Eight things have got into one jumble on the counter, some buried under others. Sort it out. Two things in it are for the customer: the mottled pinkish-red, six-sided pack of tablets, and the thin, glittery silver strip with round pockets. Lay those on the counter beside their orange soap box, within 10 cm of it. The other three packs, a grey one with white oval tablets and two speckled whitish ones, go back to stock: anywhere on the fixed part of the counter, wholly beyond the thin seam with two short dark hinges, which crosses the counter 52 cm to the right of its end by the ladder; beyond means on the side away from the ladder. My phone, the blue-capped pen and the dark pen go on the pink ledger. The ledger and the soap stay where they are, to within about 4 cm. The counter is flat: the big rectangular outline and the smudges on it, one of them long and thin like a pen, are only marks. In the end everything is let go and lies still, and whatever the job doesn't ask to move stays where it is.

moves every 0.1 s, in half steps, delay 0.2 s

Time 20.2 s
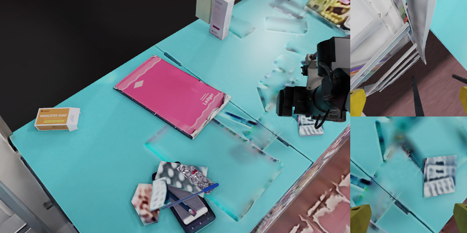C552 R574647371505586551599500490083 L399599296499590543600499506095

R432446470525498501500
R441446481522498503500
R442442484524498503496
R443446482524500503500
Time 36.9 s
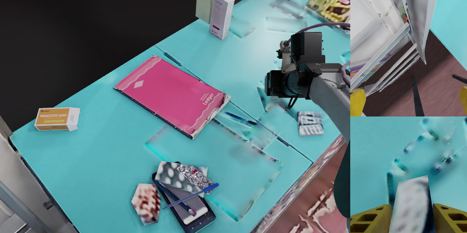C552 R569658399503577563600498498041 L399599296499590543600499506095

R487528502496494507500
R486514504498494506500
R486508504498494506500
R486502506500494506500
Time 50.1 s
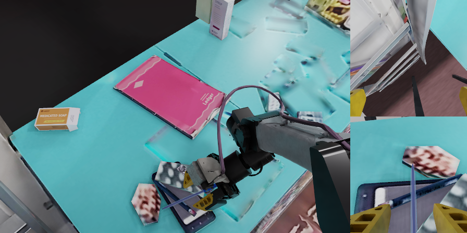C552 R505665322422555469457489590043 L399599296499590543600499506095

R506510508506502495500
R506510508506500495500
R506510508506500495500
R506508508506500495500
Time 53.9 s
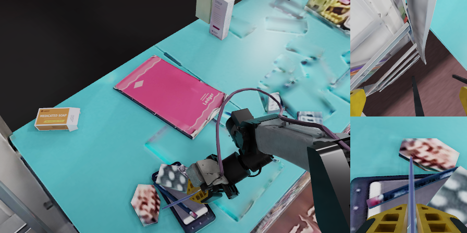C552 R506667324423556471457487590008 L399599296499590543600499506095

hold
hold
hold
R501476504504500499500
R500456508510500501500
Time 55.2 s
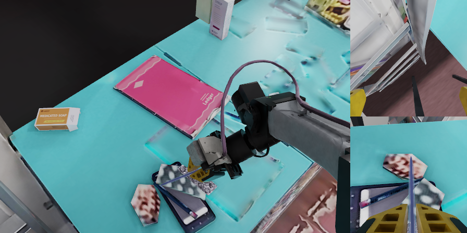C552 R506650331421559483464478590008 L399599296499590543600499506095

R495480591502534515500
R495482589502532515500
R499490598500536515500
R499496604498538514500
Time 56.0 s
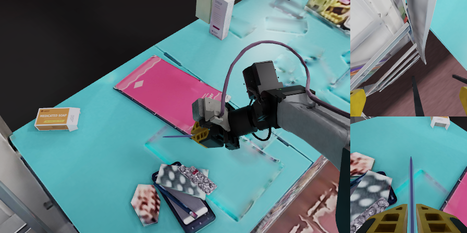C552 R507648353417555508498482598008 L399599296499590543600499506095

R503490604503536511500
R504490606503538511500
R502490599505534510500
R506490602505536510500
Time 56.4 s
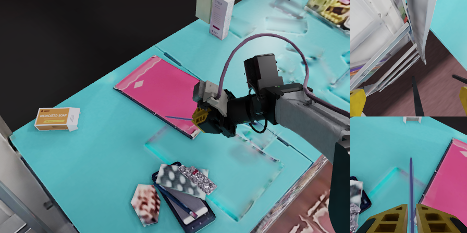C552 R508648365418554521516486598008 L399599296499590543600499506095

R506490607503540511500
R507488599505534510500
R508488601505536510500
R509488605505540510500
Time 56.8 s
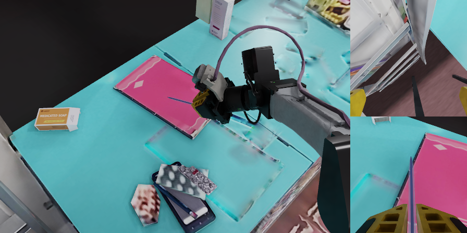C552 R509649378422553534534490594008 L399599296499590543600499506095

R507488597505536510500
R507496599505538510500
R508502601503538509500
R505502579504530508500
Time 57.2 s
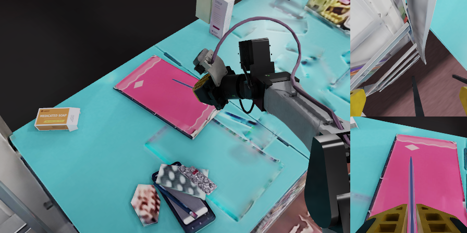C552 R510649391429553546551494586008 L399599296499590543600499506095

R506526561500524506500
R507550546494520505500
R503562539495514503500
R501568523496510501500
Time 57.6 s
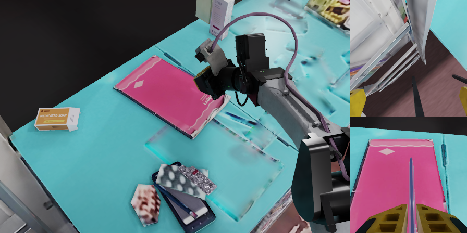C552 R512651401436553555564497577008 L399599296499590543600499506095

R499560510497504501500
R496540511501502503500
R494526513506500502500
R494528513506500502500
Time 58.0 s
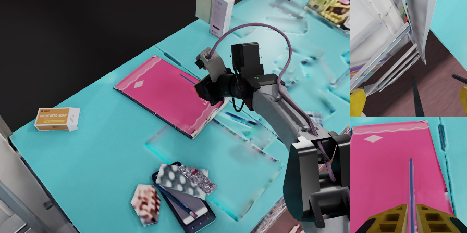C552 R513661403440558555568501573008 L399599296499590543600499506095

R492524512508498502500
R492520512508498502500
R492520512508498502500
R492522512508498502500
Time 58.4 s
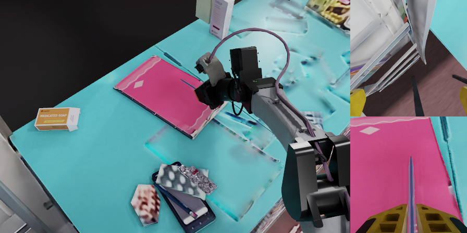C552 R513665403440559554569503573008 L399599296499590543600499506095

R491522514508498502500
R491518514510498503500
R491510514510498503500
R491500516511498504500
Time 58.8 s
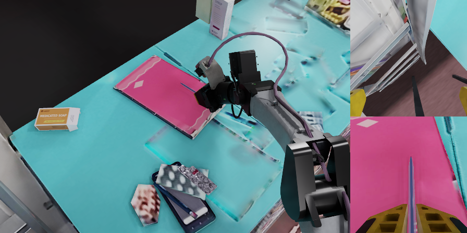C552 R513668402441561553569504572008 L399599296499590543600499506095

R491500516511498504500
R491500516511498504500
R491500516511498504500
R491500516511498504500
R491498514511498504500
R493498510510498503500
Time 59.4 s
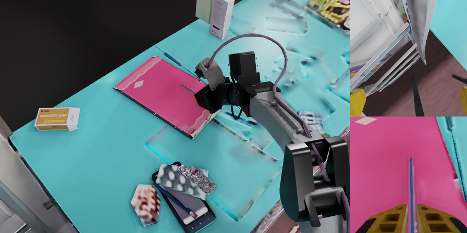C552 R513669402441561553569504572008 L399599296499590543600499506095

R494496506506498502500
R494496505
R495496503
R495496503
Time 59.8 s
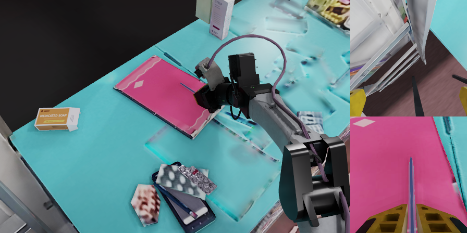C552 R513670404440559555569503573008 L399599296499590543600499506095

R495496503
R495496503
R495496503
R495496503
R493496502
R495496503
R495496503
R495496503
R495496503
R495496503
R495496503
R496496501
R496494501
R496496501504498501514
R496496501504498501514
R496496501504498501510
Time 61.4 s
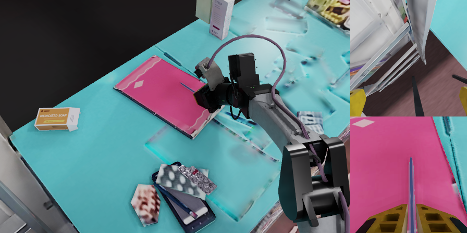C552 R513670404440558555569502573010 L399599296499590543600499506095

R496498499
R494498498
R494498498
R496468501506498502500
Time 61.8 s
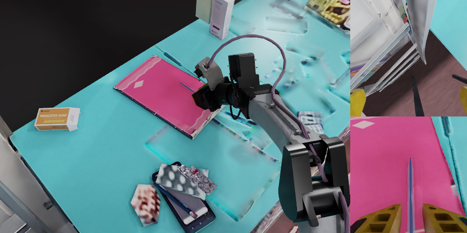C552 R513670404440558555569502573021 L399599296499590543600499506095

R496438501510498503500
R495396503516498503500
R494350505522498505500
R494354506522498505500
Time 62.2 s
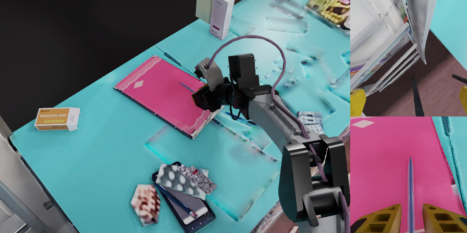C552 R513670404440558555569502573021 L399599296499590543600499506095

R495336496523498505500
R495336484522498505500
R497360455517498505507
R497374436515498507507
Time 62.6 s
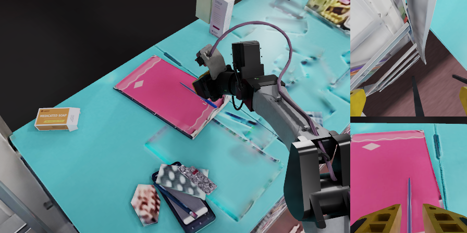C552 R513656405439553559569498573021 L399599296499590543600499506095

R496398438515498507500
R494412437515496507507
R494428433512496508507
R497442417508496507500
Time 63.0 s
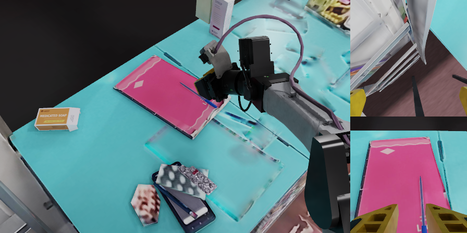C552 R514647395439553559569498573029 L399599296499590543600499506095

R494438437510496507500
R494430439512496508508
R495430436514498509508
R497440415510498509505
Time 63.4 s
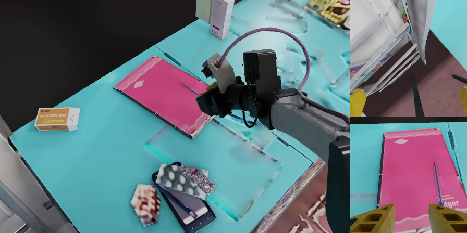C552 R514647383438555557568501573034 L399599296499590543600499506095

R494440433510496507500
R494440437510496507508
R496444434510496509507
R500454414506498508500
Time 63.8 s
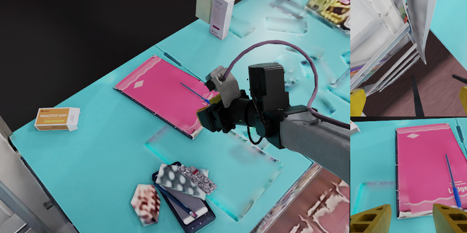C552 R515645371437554556568503573043 L399599296499590543600499506095

R496452432506496508500
R494450433508496507508
R497452430508496509508
R499464410504498508500
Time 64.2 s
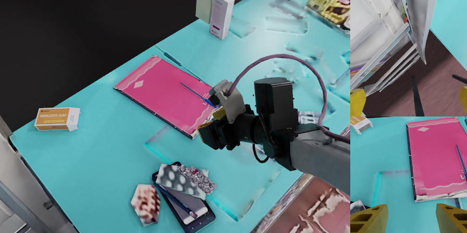C552 R515644359436554554567506574050 L399599296499590543600499506095

R497462430506498508500
R496462432506498506507
R499466430506498506507
R503472417503498505500
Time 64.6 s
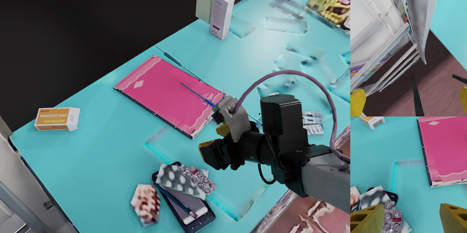C552 R516643347435554553567508574057 L399599296499590543600499506095

R501472437505498506500
R501480450503498505505
R501494456501500504505
R500502452499500504500
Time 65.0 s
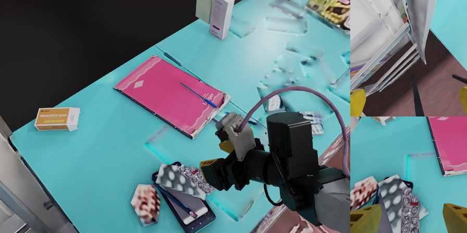C552 R516642336433554551566510574063 L399599296499590543600499506095

R499498458501498503500
R500486473
R500484485505500504500
R499490489
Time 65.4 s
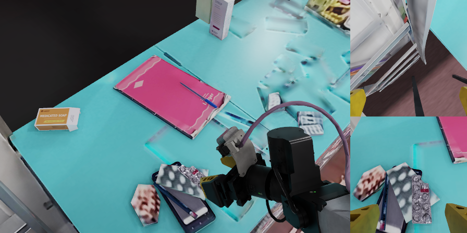C552 R516646329433556549566514574066 L399599296499590543600499506095

R499494489504500501500
R499498489
R499500489502500501500
R501502490
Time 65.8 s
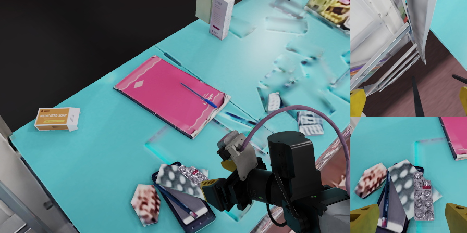C552 R517647328433556548566515574066 L399599296499590543600499506095

R501502490
R500498494
R499496496
R499494497
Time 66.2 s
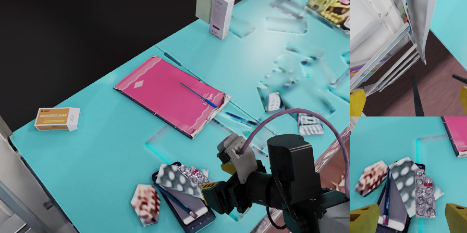C552 R517648327433557548566515574066 L399599296499590543600499506095

R501494496
R501494496
R501496496
R501496496
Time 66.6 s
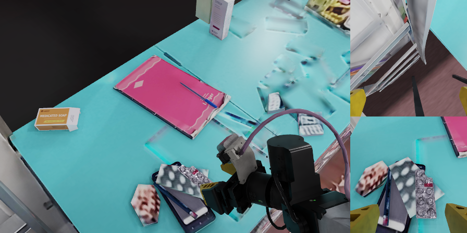C552 R517648327433556548566515574066 L399599296499590543600499506095

R501496496
R501496496
R501496496
R501494496
R501492498
R500490500
R500490500
R498490499
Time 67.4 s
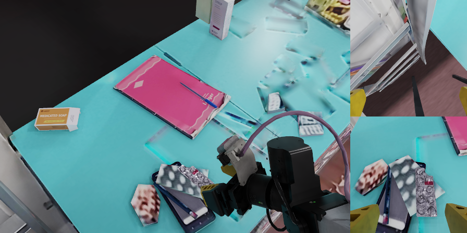C552 R517649326433557548566515574067 L399599296499590543600499506095

R500490500
R500488500
R500488500
R500488500
R500490500
R500490500
R500490500
R500490500
R500490500
R500492500
R500496500
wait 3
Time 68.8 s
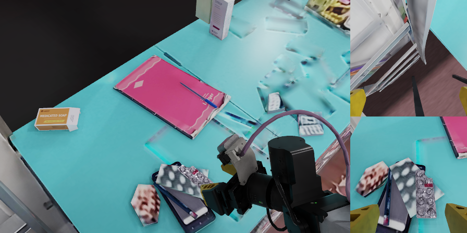C552 R517648326433556549566514574067 L399599296499590543600499506095

R492514525497502497493
R484530550492504491493
R485532556492504491500
R491542541494504492500
R499550516495502496500
R500560508
